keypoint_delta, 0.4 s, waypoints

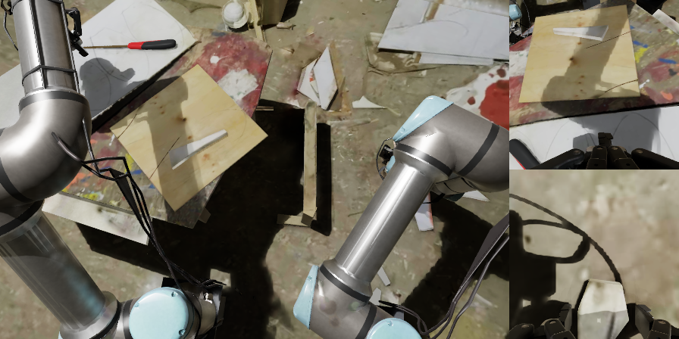R 444 1319 466, 0 100 0, -84 0 55, 71. L -475 710 571, 36 90 -23, -76 15 -63, 0. Camera 1333, -6 94 33, 100 7 0

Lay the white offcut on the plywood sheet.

R500500501466500521534500477 L500500500500500500500501500
